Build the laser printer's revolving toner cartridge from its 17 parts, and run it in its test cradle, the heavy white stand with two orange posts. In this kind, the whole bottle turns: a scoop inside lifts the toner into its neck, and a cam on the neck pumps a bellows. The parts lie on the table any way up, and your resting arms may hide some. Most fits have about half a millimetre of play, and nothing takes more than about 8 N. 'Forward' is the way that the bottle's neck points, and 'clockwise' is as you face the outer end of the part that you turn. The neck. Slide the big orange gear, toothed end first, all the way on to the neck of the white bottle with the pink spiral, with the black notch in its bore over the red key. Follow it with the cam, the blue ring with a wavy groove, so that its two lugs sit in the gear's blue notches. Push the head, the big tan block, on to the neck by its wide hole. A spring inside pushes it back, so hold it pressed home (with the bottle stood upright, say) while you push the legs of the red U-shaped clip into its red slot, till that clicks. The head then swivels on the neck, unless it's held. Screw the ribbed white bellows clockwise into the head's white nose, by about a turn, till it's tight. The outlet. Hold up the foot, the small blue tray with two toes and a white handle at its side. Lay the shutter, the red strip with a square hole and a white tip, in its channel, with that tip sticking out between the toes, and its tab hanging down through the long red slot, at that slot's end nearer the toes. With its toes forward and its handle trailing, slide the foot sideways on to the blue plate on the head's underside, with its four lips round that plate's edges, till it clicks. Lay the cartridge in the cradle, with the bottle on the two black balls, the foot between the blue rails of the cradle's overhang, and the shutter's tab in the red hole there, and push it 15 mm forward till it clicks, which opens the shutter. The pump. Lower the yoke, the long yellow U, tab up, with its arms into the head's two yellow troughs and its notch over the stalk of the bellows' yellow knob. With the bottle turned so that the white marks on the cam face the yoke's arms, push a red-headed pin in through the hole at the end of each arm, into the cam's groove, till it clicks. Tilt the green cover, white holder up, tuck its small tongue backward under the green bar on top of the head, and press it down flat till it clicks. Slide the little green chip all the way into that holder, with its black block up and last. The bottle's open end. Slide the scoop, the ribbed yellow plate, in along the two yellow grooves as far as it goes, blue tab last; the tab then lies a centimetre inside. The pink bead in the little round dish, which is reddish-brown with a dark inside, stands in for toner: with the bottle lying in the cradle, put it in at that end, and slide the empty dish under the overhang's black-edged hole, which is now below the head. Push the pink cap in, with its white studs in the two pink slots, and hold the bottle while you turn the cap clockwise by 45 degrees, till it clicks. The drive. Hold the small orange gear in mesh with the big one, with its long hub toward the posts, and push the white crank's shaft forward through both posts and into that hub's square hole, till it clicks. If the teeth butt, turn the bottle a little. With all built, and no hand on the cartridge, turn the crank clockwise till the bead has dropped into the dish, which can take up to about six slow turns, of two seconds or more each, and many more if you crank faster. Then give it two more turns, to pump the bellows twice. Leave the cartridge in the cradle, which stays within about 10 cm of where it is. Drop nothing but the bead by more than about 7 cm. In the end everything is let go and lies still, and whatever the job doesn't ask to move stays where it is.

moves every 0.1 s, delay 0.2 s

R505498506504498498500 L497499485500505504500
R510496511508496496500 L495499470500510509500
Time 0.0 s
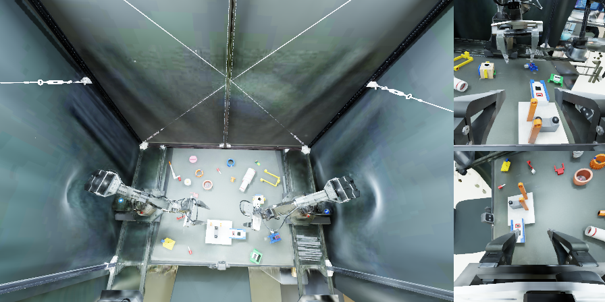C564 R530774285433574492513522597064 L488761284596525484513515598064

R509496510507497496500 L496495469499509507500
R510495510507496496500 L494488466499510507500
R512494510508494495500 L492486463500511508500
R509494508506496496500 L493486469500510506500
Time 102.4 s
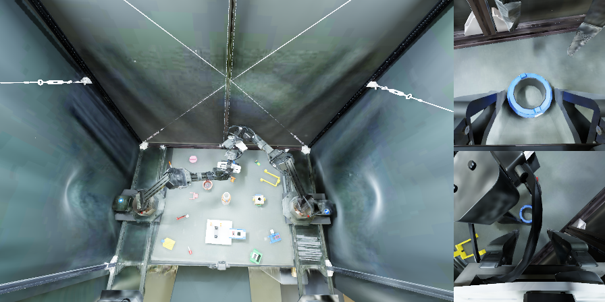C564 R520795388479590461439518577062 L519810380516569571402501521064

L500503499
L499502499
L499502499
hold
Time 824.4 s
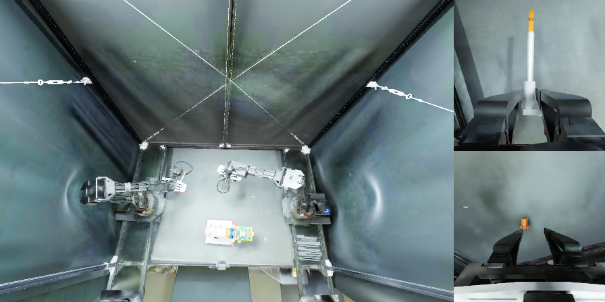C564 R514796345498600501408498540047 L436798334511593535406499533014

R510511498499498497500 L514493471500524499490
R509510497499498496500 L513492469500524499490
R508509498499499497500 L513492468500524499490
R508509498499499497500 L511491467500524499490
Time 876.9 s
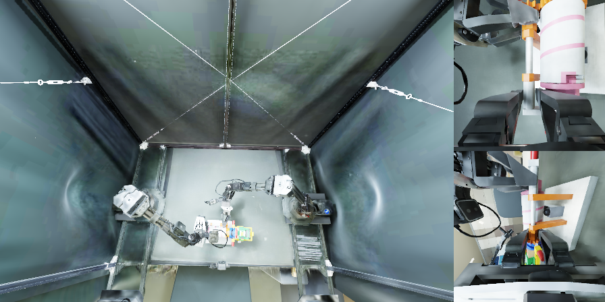C564 R504789272479531407506595530017 L486788276540583538504457590014

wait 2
R501500500 L498499500
R502500500 L497498500
R503500500 L496498500
R504499501 L495497500
R504499501 L495498500
R504500500 L495498501
R504500500 L496498501
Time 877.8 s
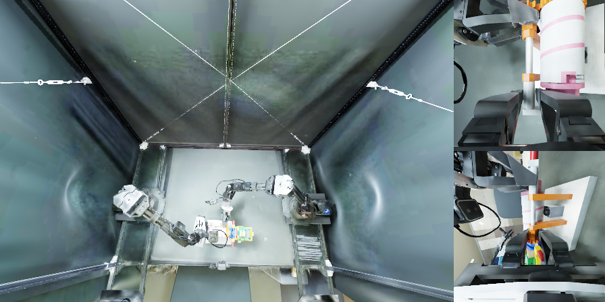C564 R504789272478531407506595530017 L486788276540583538504457590014

R504500500 L495498501
R503500500 L496497501
R504500500 L496497501
R504500500 L496497501
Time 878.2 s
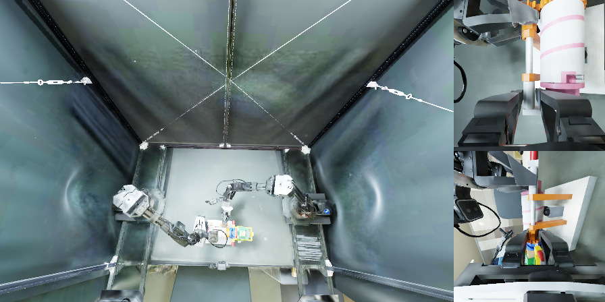C564 R504789272477531408506595530017 L486788276540583538504457590014

R504500500 L496497501
R504500500 L496497501
R503500500 L496498500
R504500500 L496498500
R503500500 L496498500
R503500500 L496498500
R502501500500499500514 L498499500500500500514
R501500500500500500513 L500500499500500500511
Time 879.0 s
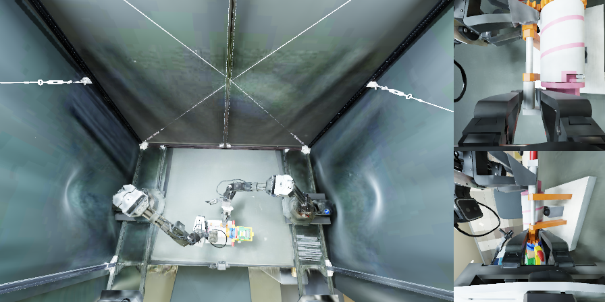C564 R504789272477531408506595530017 L486788276541583538504457590014

R501500500500500500511 L500500499500500500508
hold
R505496514 L499495497
R509491527 L497491495
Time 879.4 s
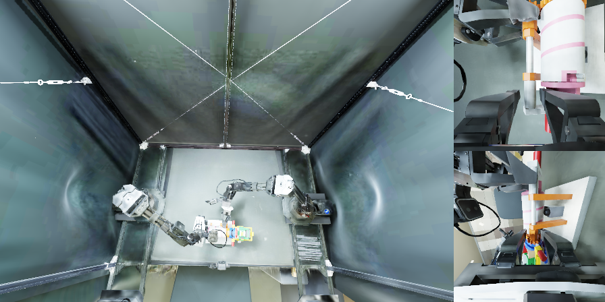C564 R504789272477531408506595530029 L485788276541583538504457590025

R508492527 L498490495
R518494523505500497500 L498486491
R530494517509499496500 L497483490
R530495513509499496500 L497484490
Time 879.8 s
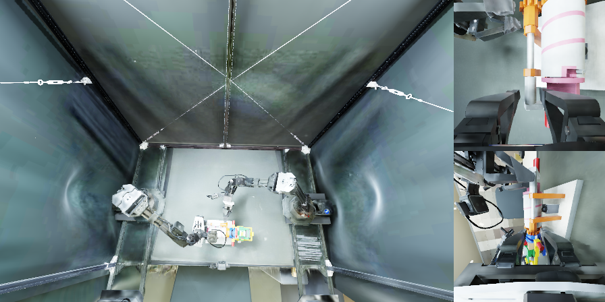C564 R506787280476531408506595531029 L484787276540583539503456590025

R533501508510500495500 L493488488499501499505
R538506504512500493500 L490490487499501499505
R536507500511500493500 L490492487
R537510498511499493500 L488496488
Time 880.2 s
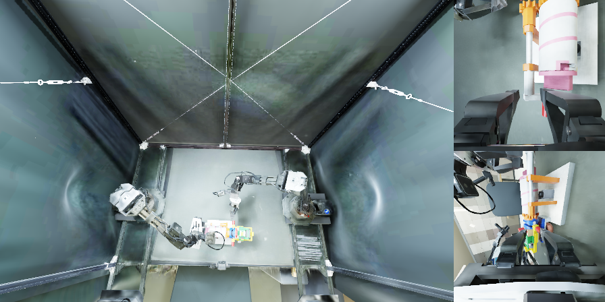C564 R517785284478543412509590542029 L481783273540583539503456590027

R539514498512499492500 L486501489
R537515497511499492500 L486503491
R533516499510498493500 L489506493
R530517500509497493500 L491508496
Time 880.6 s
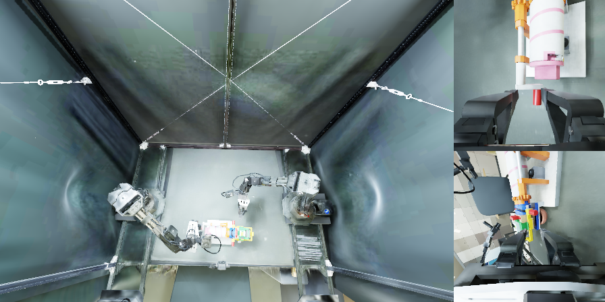C564 R530787285481556419515583554029 L478782269541583538503457590029

R526516502507497493500 L493508498
R520513501505498494500 L495507498
R511509500503499496500 L499508500
R506507499501500497500 L501511502
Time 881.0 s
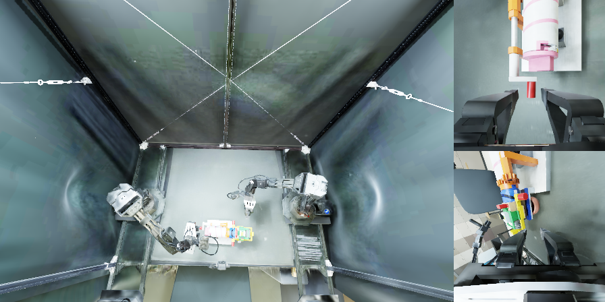C564 R539791286485565425518576562029 L475784268540583538503458591029

R503506498 L502512503
R504506498 L502511503
R503506498 L502510505
R503506498 L502511507
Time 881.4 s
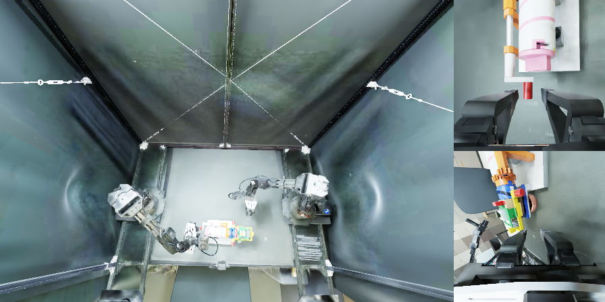C564 R540791286486566426519575564029 L475786267542583537504458591029

R503505498 L503512507
R503505498 L503512506
R503505498 L502509505
R503506498 L501506504
